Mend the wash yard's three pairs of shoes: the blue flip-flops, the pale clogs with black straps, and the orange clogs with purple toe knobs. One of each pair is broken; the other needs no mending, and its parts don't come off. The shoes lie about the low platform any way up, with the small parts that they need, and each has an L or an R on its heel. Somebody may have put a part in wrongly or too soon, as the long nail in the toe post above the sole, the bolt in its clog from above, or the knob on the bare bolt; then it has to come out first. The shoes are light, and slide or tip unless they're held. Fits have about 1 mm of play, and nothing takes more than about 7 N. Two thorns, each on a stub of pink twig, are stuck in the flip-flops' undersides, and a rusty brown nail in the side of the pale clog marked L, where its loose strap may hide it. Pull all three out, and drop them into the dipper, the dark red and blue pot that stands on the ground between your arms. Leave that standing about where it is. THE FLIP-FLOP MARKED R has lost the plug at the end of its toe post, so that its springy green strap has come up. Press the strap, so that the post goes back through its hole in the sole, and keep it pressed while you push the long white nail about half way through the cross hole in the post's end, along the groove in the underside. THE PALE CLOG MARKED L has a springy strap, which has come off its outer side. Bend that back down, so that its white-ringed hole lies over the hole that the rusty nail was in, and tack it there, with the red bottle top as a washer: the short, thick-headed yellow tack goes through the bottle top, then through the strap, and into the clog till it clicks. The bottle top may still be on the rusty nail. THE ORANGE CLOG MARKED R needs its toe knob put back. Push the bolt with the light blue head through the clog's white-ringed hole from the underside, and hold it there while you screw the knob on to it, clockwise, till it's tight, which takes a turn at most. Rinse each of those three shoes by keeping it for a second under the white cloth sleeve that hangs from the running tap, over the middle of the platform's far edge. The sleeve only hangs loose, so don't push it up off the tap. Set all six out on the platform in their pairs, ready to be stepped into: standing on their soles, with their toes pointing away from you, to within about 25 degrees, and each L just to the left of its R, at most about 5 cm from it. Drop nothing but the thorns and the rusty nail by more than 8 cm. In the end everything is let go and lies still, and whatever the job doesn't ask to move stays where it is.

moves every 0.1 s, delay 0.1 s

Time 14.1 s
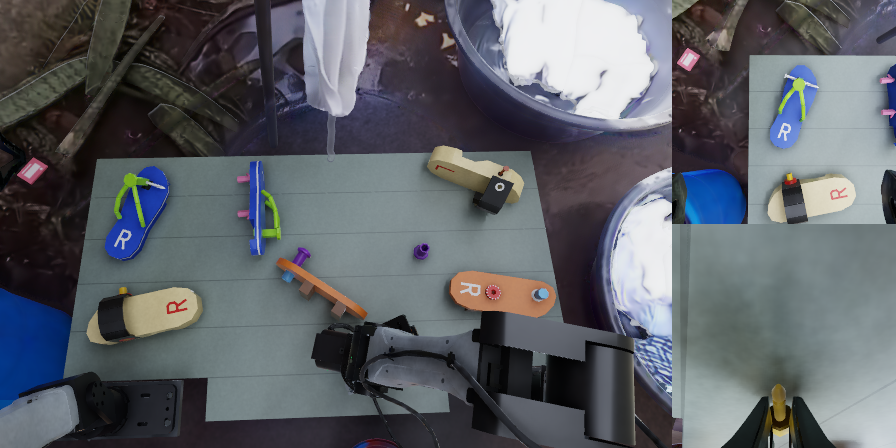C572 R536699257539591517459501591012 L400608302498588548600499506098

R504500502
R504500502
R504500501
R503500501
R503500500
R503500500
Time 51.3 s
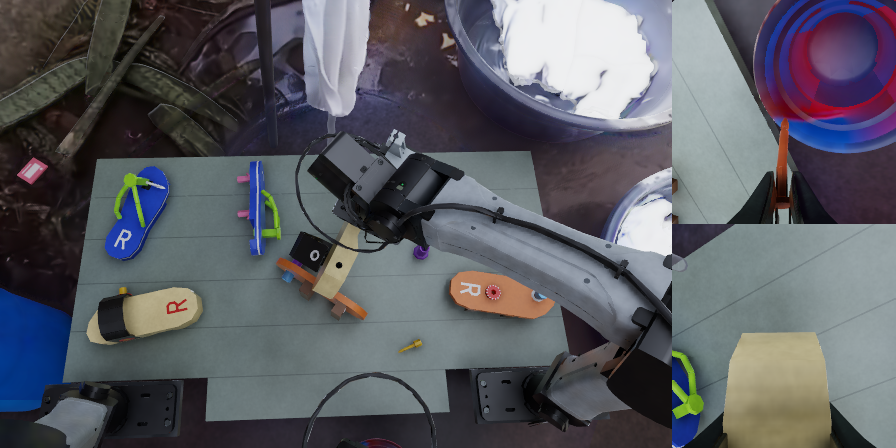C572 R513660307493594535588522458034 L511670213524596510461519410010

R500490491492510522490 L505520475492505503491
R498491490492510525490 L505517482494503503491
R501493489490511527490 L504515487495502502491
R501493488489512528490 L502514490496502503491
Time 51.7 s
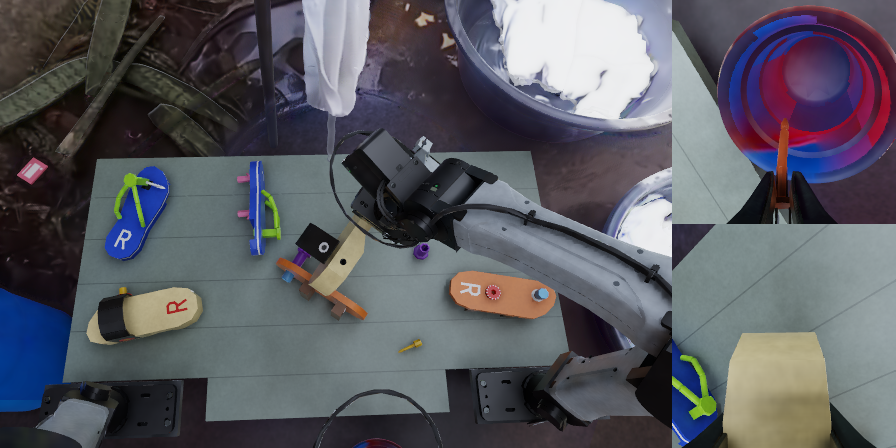C572 R517663307482594531578532446034 L513672208525597505458516411010

R501495490490511526490 L500513492497502503533
R502497491492510524490 L500513493497501504533
R501497492494507518490 L499513496498501503521
R500495492495505513490 L499513499500500503500
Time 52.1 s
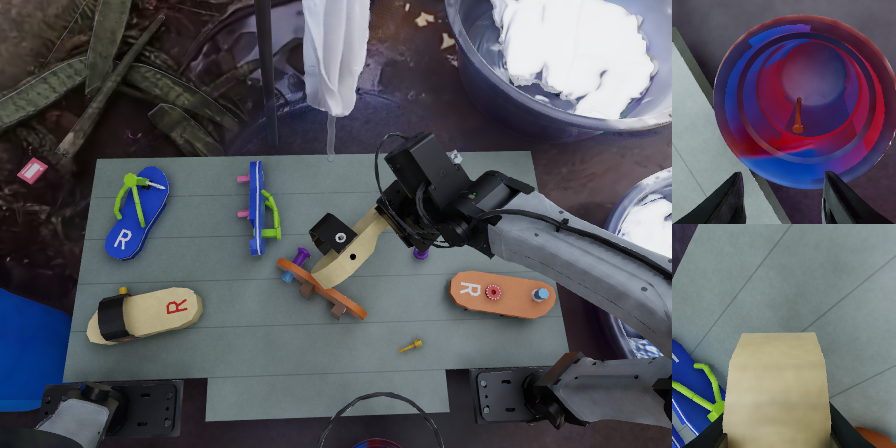C572 R523668307472592528565540435034 L513672207525597505457515411041

R493489494497502511490 L494510513503497500500
R489484496499501511490 L489507525505494498500
R487482497500500511490 L482504538507490494511
R488482496499500510490 L482494546509488489511
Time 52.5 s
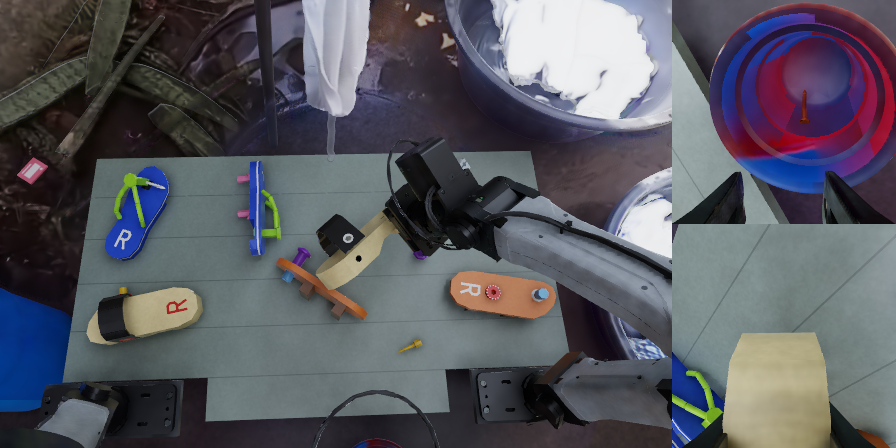C572 R524670306472592527563539433034 L510675210527596508460519410046

R488482496499500510490 L489490539507490490506
R488482496499500510490 L487491540508489490510
R489485497499499509490 L484495542508489488509
R492490498499499506490 L483497539508490491500
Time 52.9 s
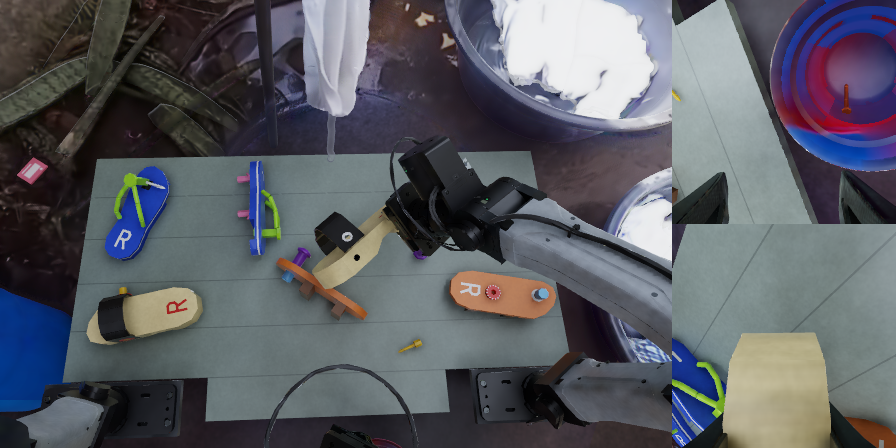C572 R522667305466590527560543432034 L508671221540590517473529408060

R495495499499499503490 L482495542509489490510
R497497500 L482495545509489488510
R498497502 L481497540508491492505
R499497502 L481496541509490492509
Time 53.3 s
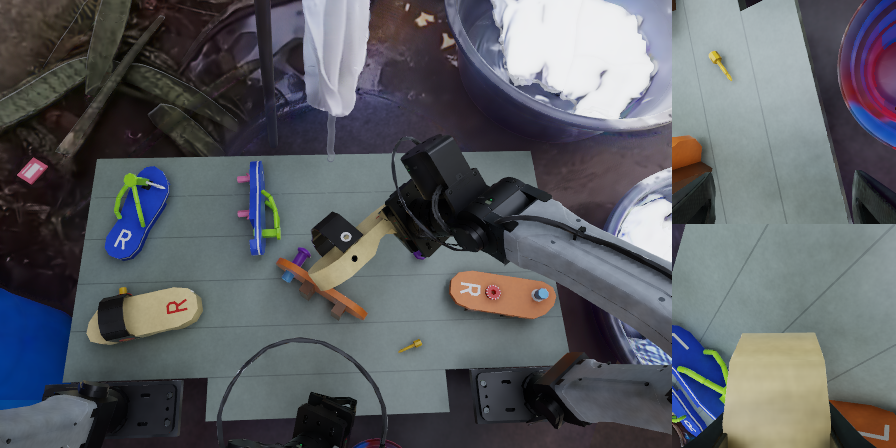C572 R521666304464590525560543432034 L504668232550582527487538409069

R499497502 L481496543510490489509
R499497502 L481499538509491492500
R499497502 L479498540509491492509
R499497502 L480497543509490490509
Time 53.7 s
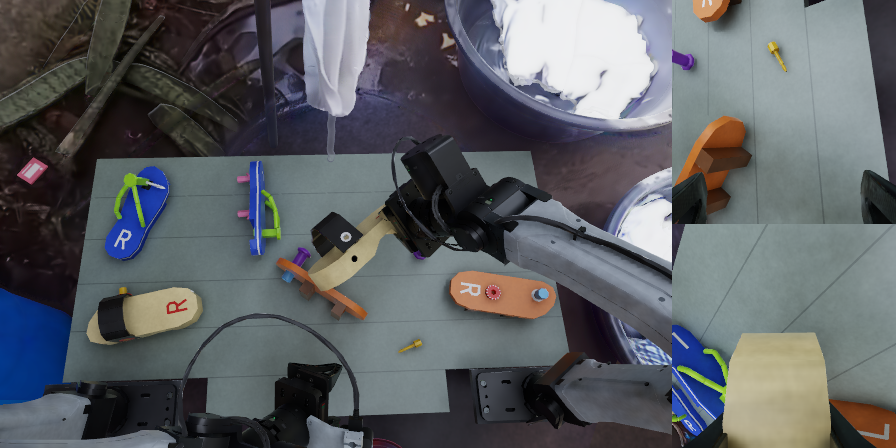C572 R521666304464590525560543432034 L501665241559572537502544410082

R499498502 L480500536508492494505
R499498502 L479500536509491494510
R500498502 L479500539509491492509
L480502534508492495500
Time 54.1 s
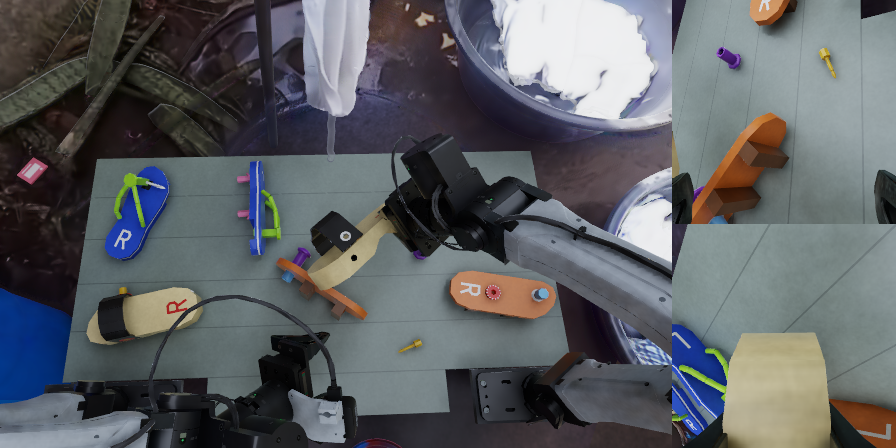C572 R521666305464590526559543432034 L497662252565560548519548414095

L479502535508492495500
L479501538509491492500
L480503532507492495500
L478509531506492497500
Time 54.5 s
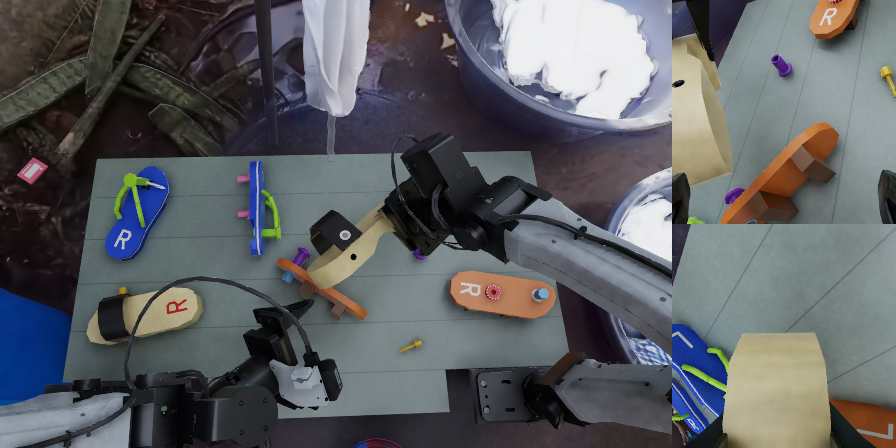C572 R521665305463589526559544432034 L494659263566547558534549420095

L479510535506492495500
L479510539506491494500
L482515534504493498500
L486516525503495500500
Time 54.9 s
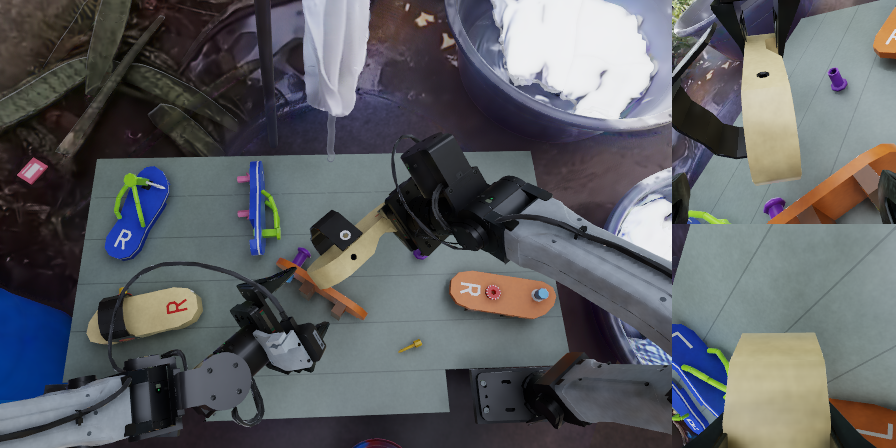C572 R521665305463590526559544432034 L490656276565532569552547429095

L492511517502498500500
L496509511501499502500
L498506509501500502500
L500504508502500501500
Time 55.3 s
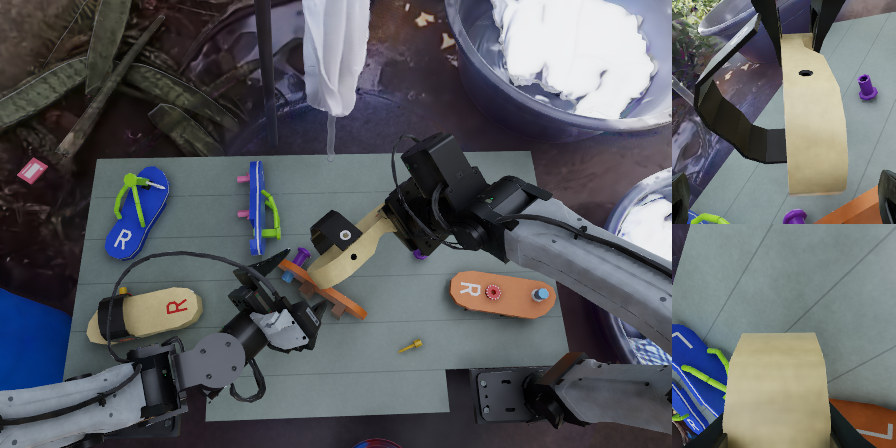C572 R521665305464590526559544432034 L489656280563528572557546432095

L501501508
L502501508502500501500
L503499508
L504498509502500500500
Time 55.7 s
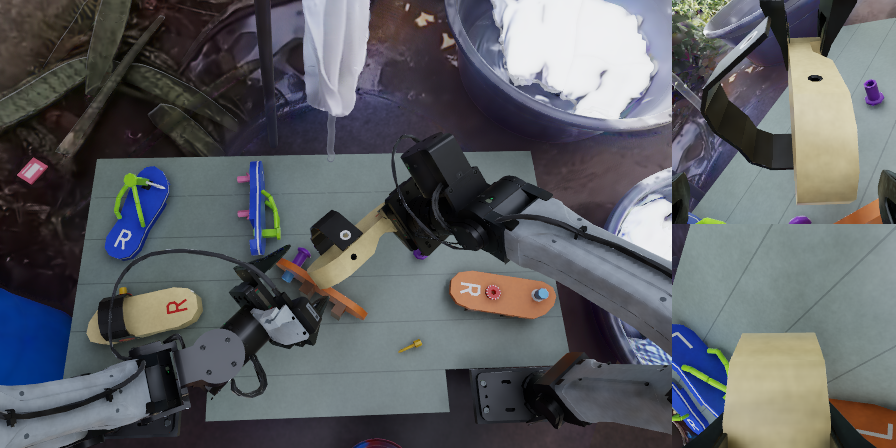C572 R521665305464590526559544432034 L490655282563526573558546433095

L503498508
L502500506
L501502504
L501503504
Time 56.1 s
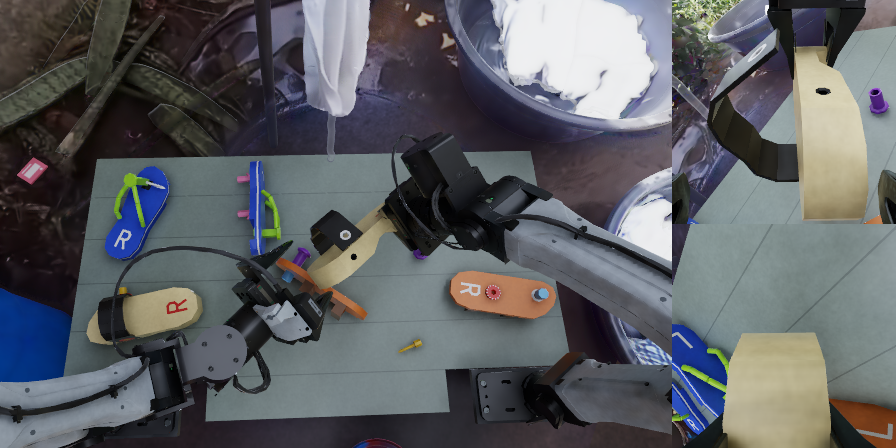C572 R521665305464590526559544432034 L491654283563525574560545434095

L500503504
L500503504
L501502503
hold
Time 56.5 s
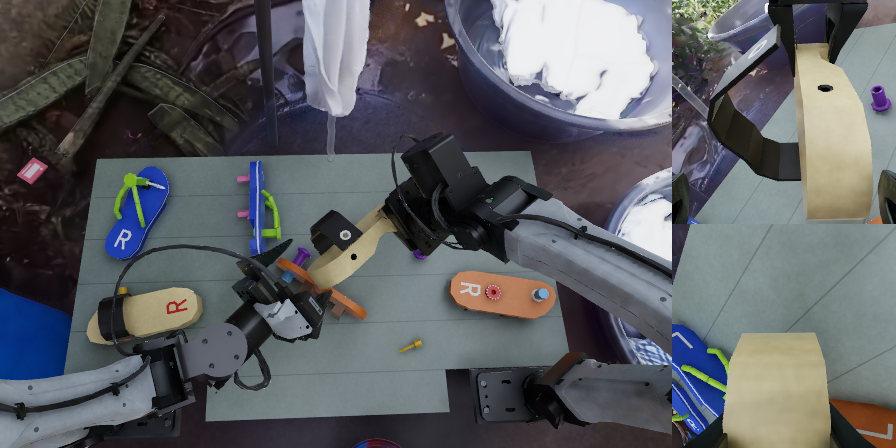C572 R521665305464590526559544432034 L491655284563525573559547434095

hold
hold
hold
L505500504499500498500
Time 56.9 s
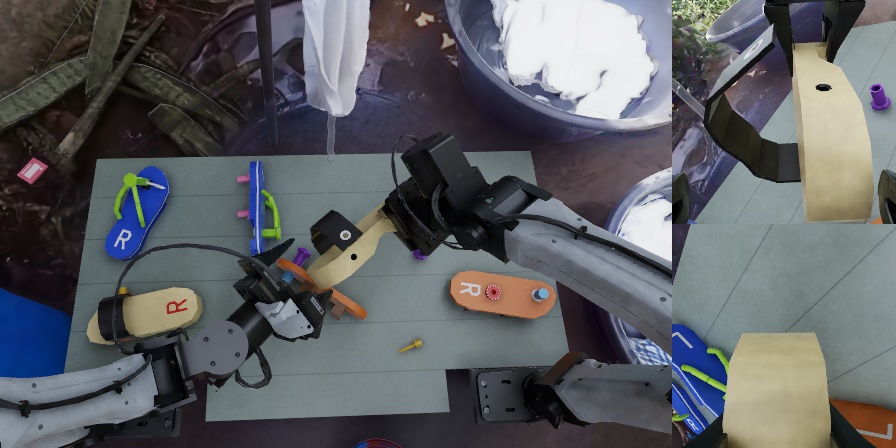C572 R521665305464590526559544432034 L491655284563525573558547433095

L510501507498501496500
L513504513498501496500
L513507514499501497500
L509506510
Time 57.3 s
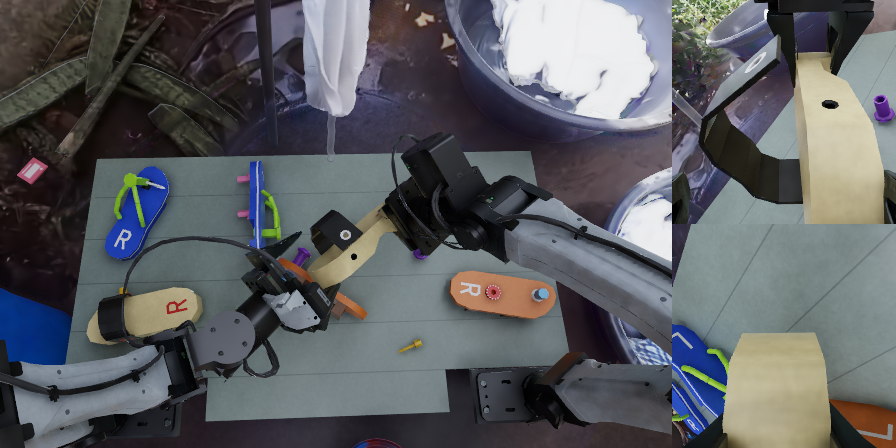C572 R521665305464590526559544432034 L495655288565523573559545433095

L508506509
L508504509
L508504509
L506504507
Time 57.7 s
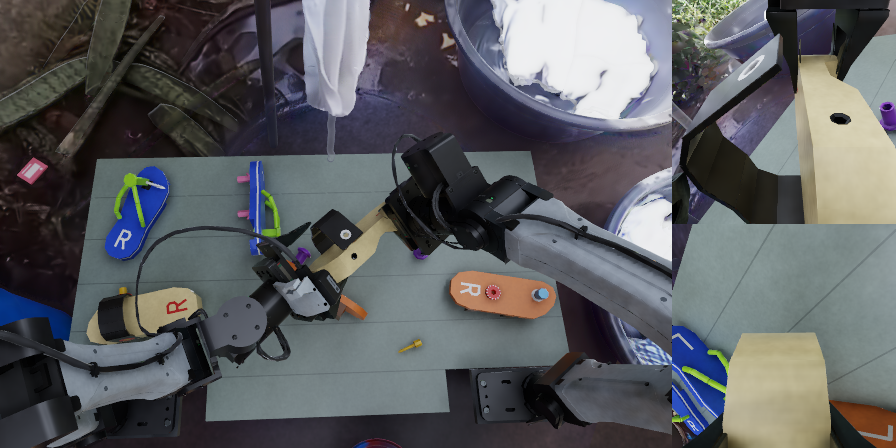C572 R521665305464590526559544432034 L498657291565523573560544433095

L504502505
L503503505
L503503505500499500500
L503504507
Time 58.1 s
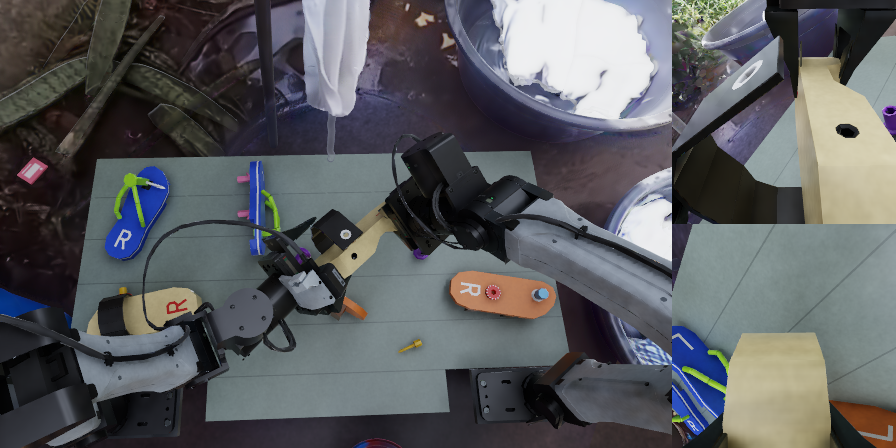C572 R521665305464590526559544432034 L499658293565523572560544433095

L502504506
L501503504
L500502502
hold
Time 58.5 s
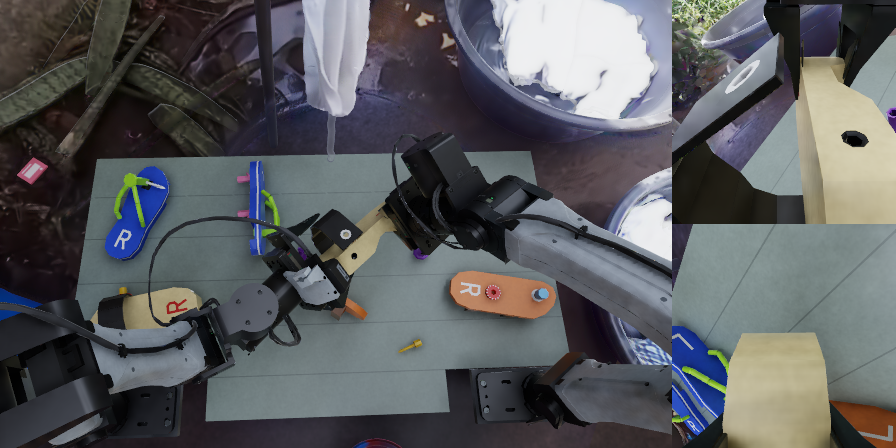C572 R521665305464590526559544432034 L500658294565523573560544433095

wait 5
L501501497500499500495
L503501495500499500494
L503501494
L501502497500498500489
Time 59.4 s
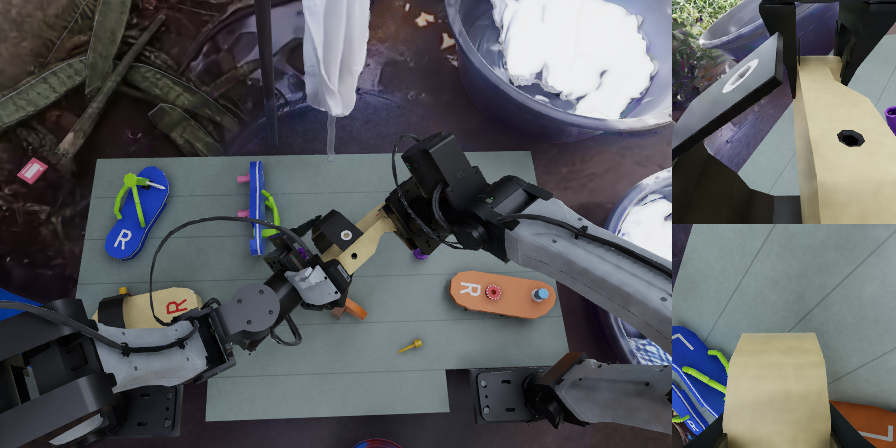C572 R521665305464590526559544432034 L501659294565523572559544433090

L501503498500498500490
L500502499500498500494
hold
hold
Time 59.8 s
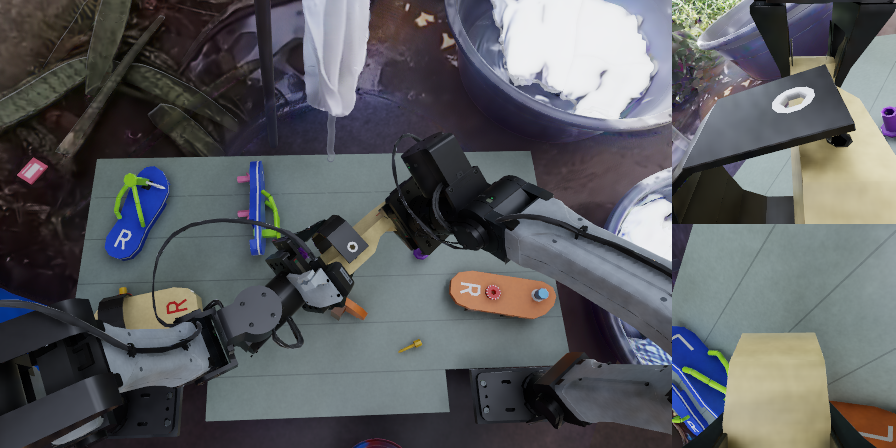C572 R521665305464590526559544432034 L501659294565523572559544432082

hold
hold
hold
hold
L498500501
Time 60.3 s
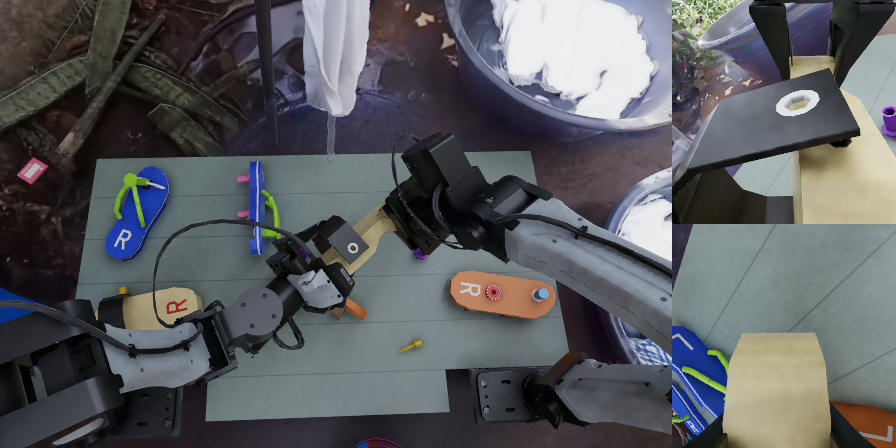C572 R521665305464590526560544433034 L501659293565523573559545433081

L498500501
L498500501
L498500501
hold
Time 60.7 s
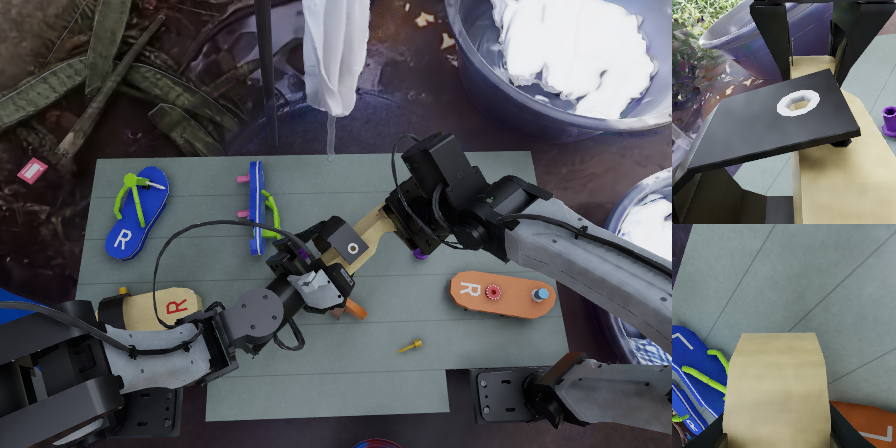C572 R521665305464590526560544433034 L501659293565523573560545433081

L499500501499499500460
L499500500499500500460
L499499501500499500460
L499499501500499500460
